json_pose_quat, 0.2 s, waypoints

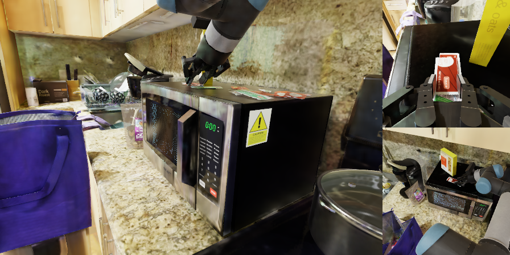R 781 -34 312, 32 72 -61, 92 -40 0, 32. Camera 323 -449 349, 70 66 -28, 69 -72 3
{"arm": {"position": [0.781, -0.034, 0.312], "rotation": [0.240, -0.752, -0.491, -0.368], "gripper": 0.032}}

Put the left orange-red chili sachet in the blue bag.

{"arm": {"position": [0.780, -0.036, 0.327], "gripper": 0.000}}
